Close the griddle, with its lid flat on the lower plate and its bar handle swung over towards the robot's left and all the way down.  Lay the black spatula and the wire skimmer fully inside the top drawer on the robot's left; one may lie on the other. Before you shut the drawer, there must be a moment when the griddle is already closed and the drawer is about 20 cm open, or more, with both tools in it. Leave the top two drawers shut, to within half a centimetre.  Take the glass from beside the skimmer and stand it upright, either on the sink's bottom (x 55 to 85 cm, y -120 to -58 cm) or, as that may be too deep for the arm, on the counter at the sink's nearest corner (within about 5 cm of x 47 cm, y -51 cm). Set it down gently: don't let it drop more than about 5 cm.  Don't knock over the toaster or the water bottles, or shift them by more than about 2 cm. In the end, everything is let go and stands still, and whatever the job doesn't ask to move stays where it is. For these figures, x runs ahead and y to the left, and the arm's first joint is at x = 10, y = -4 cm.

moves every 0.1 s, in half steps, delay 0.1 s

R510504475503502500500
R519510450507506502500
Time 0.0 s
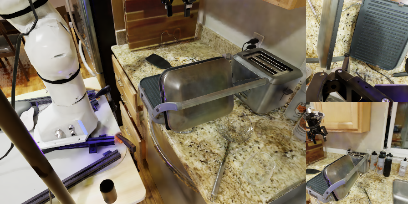C543 R525569432510596475442526577084e425480378

R529512428510508502494
R534514415510508502494
R531512412513508502494
R528510415514508501500
R525508418514508501495
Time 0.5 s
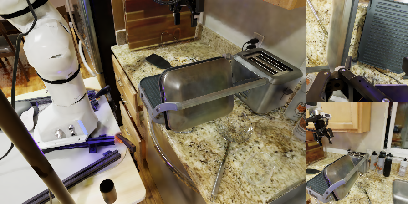C543 R531572419507597478446522581077e426480376

R525508418514508501500
R523508419514508501495
R525510420514508501500
R525510420514506501500
R526512422514506501500
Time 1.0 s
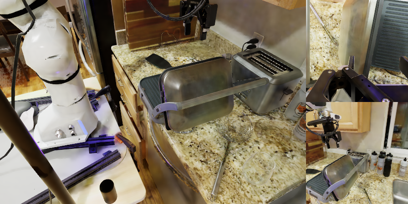C543 R537574404504599484451516586070e426480374

R528512423514508501494
R530512424514508501494
R533514424514508501494
R535516422514508501500
R536520424513508502500
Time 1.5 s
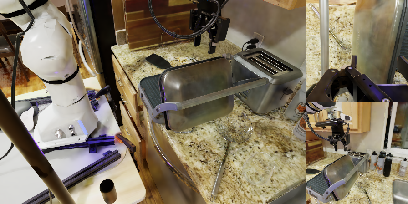C543 R542576388502600491457510590063e427480372

R539522424513506502500
R542526427510506502495
R544528427510506502495
R543534434508504500500
R541534444507502502500
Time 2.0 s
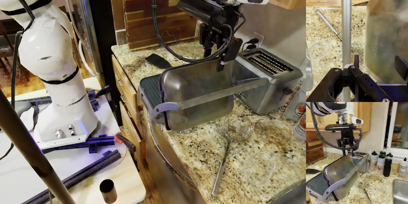C543 R546581375501600496461504592057e431479372

R536532453
R528520472
R525516477
R523514481
R521512481504500499500
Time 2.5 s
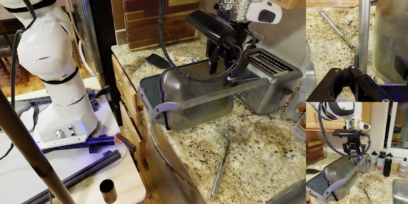C543 R549587366499600498462502593057e438479372

R521512481
R521512481
R521512481
R519512482
R518510484
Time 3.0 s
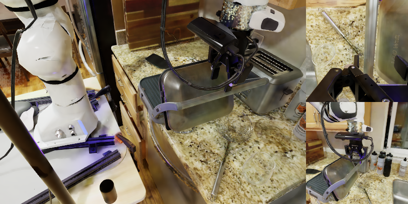C543 R551590364499600499463501593057e441479372

R516506488
R516500491
R516498494
R514496495
R514496495
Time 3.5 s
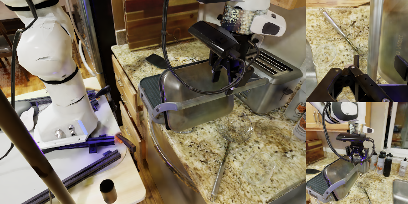C543 R551591362499600499463501593057e443480372

R512496495
R512498495
R507500496
R504500499
hold
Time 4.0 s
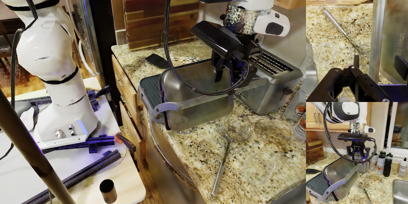C543 R553591362500600500462500593057e443480372

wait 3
R499516501
R497532503
R497548503500500500493
R493558504500500500493
R493552504500500500495
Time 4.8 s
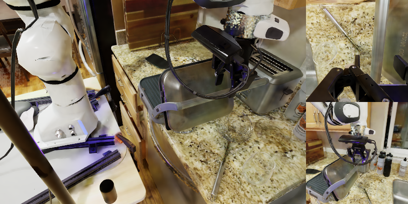C543 R554593362500600500462500593054e445480373

R493542504
R493526504500500500460
R493514504500500500460
R493506504501500499460
R493504504501500499463
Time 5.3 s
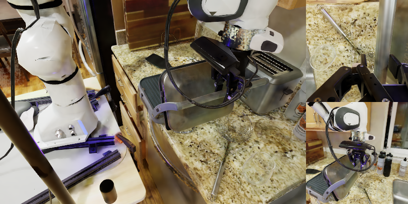C543 R554601362500600499463500593032e449481373

R493502501501500499472
R493500498499500499478
R482476530499500499478
R467450562499500499478
R458438587
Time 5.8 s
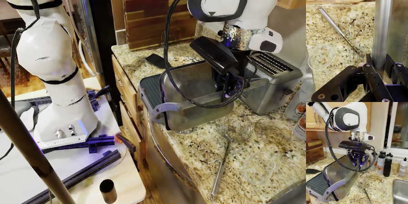C543 R553600363500600500462500593021e448480373

R450428605
R444426616
R441432625
R440442628
R441452625
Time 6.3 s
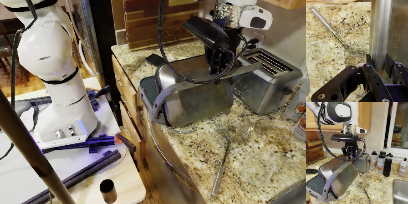C543 R549591375500600499462501592022e440479373

R441464625
R439474623
R441482619
R440492618
R441502616
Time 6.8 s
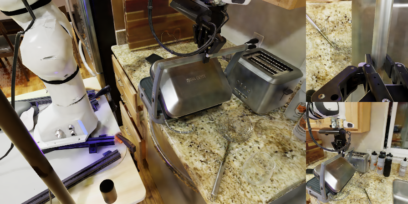C543 R542585393501600498461502592021e431479373

R443508612
R443516609
R443522604
R446526595
R451534588
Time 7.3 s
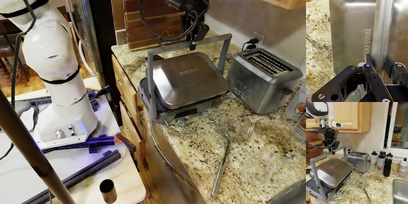C543 R534585412500600499461501592021e428479374

R452540584
R455542579
R456548576
R458552573
R462554568
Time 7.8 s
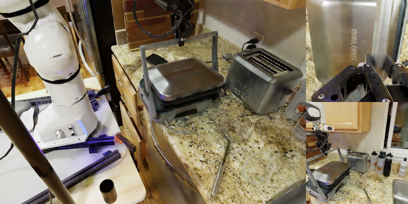C543 R527590429500600500460500592021e430479377

R463560563
R465564559
R466564555
R468570551
R470572547
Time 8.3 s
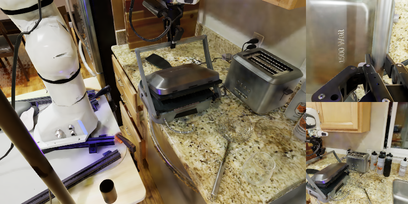C543 R521601444500600500461500592021e436479382

R473572544
R476568536
R479564527
R482554519
R485546513
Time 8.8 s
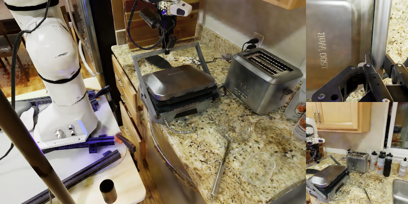C543 R516614454499600502461498592021e445481388

R488536505496502498490
R490530501494502497490
R492522497494502497490
R495516494493502498490
R495510491493502498490
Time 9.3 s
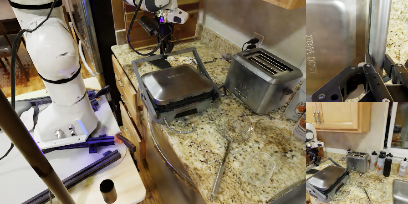C543 R515621458499600502461498592021e451482392

R495508491493502498490
R495510491494502497490
R495514494494502497490
R493516495496502498490
R493520495
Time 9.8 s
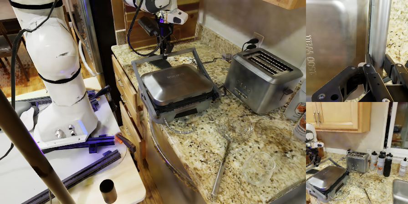C543 R514622458500600502462498592021e452483392

R493522498
R493524498
R493524498
R493524498
R493524498496502498524
R493524498496502498524
R493524498496502498523
R493518498496502498515
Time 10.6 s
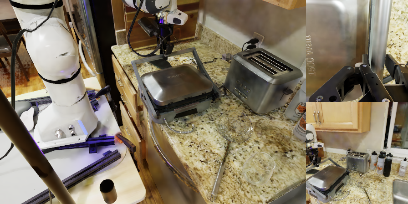C543 R514623458500600501462499592034e452483393

R493478498496502498507
R496440498
R493408501
R487386498
R464384505499496501500
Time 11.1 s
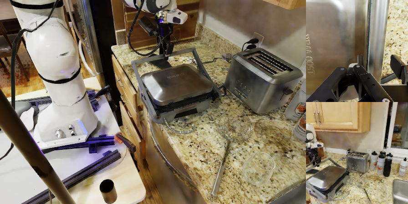C543 R515621459501600500462500593045e452483393

R441392513499492501500
R420420522500488503493
R405442527498484504493
R401462528498484504493
R398474525498484504500
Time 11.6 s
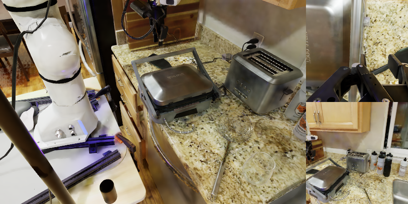C543 R506607466502600501457500590038e441480388

R400478524497486503494
R401478522497486503500
R401476522497486503494
R403474524497488503500
R429476508497492503500
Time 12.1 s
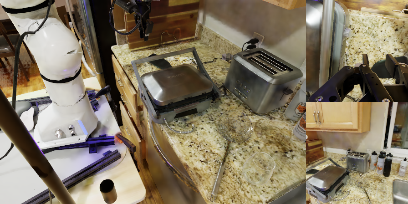C543 R492606474502600501448500585030e437480388

R435476506497492503500
R443478503497494503500
R442478504497494503500
R453478499
R458478498497496503494
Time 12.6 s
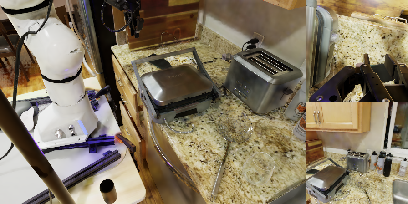C543 R480605480502600501442500581028e434480388

R463478496497496503494
R465478497
R468478497
R469476496497498503500
R471476494
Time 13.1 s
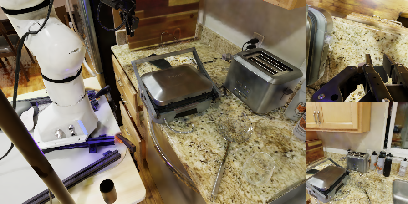C543 R475605482502600501439500580022e433480388

R471478494
R472478496497498503500
R476478492
R482478489
R486480488
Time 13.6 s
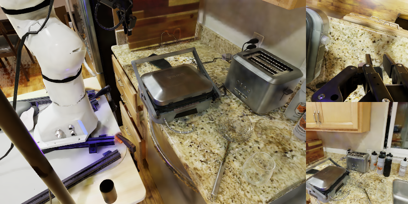C543 R472605484502600501438500578022e433480388

R489480485
R489480485496502504500
R491482487
R495486491
R497492494
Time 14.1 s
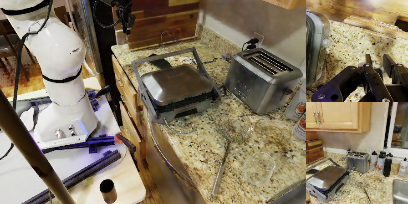C543 R471603483501600500439501579022e431480387

hold
hold
R501506499
R501506499
R501506499
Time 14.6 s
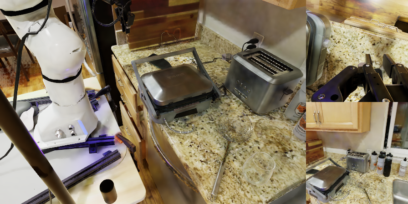C543 R470601482501600499438501579022e430480386

R501506499
R501506499
R503504500
R501504501
R503502503
R503502503
R501502504
R501502504
R501500504
R501500504
R501500504
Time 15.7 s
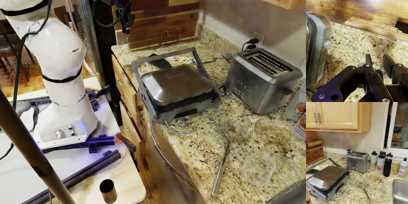C543 R470602482500600499438501579022e431480386

R501498504
R500502506e503500503
R494510505497494500500e511502512
R487524506490486498500e523502525
R477540507482478498500e538506541
R470556509475468496500e554510559
R461570511468462494500e567518577
R458580511464458493500e579526593
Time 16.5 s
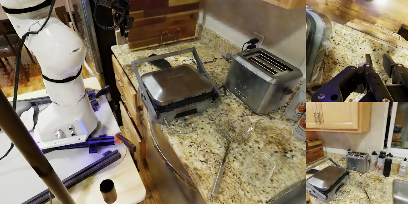C543 R467608482502600493429507570022e435481391

R457588515461454490500e584538607
R459596521459450488500e588550620
R461602528462446486500e588566629
R460610536464444484500e586582636
R458616546468442480500e579596639
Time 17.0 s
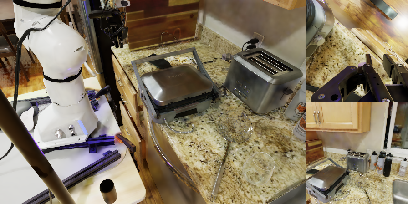C543 R459624483515595474411524539022e447487408

R455622555473442479500e570612642
R452626563480444478500e559624639
R450628570485446478500e548636632
R447628573493448477500e535644625
R444628575498452477500e525648613
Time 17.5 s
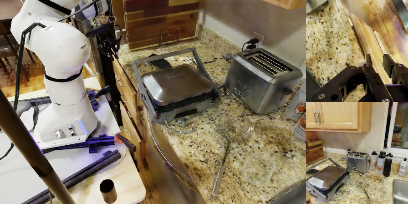C543 R451644490534589471407536501022e458503428

R440624577502458479500e511650601
R437618574507462480500e500646589
R437610571508468482500e492640575
R441598562511472482500e486630562
R445586556512478484500e482616549
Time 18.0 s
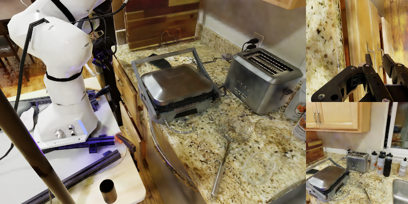C543 R441666501550585484415545473022e462527445

R451570547512482486500e481598539
R461554541512486489500e482576527
R475532531510492491500e484552518
R488514525509496492500e485528511
R493500520507498493500
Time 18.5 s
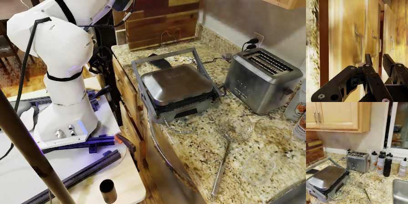C543 R432681507555583495421550464022e460544451

R496492517507500493500
R496490517506500492500
R497490514506498492500
R495494510505498493500
R494496505504500496500
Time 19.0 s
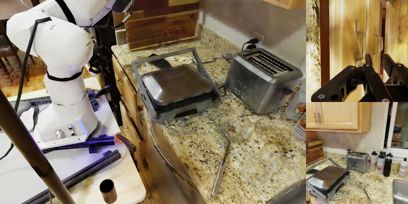C543 R432680509556583496422552465022e460545452

R499500501
hold
R506502500
R504502499
R504502499
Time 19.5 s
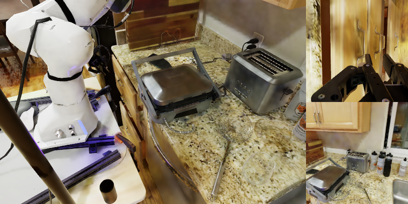C543 R431680509558582498423554466022e459545452

R503502497
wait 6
R515520502
R534542504
R549562506
R553576511
R553580514
R552580515
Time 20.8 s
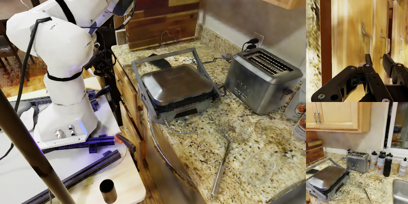C543 R440687509559581497424555466022e461549452

R540572515
R532564514
R522556512
R516550512
R511542512
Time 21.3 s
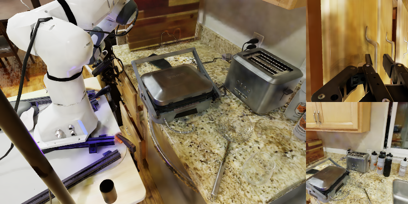C543 R448699509559581497423555467022e463557452

R505536512
R499524511
R499514514
R499508514
R499506514
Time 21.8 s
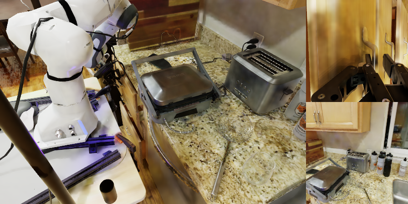C543 R449703509558581496423554467022e463561452

R499506514500496503478
R499506514500496503478
R499506511499496501481
R494506505500496503488
R483504502500498503488
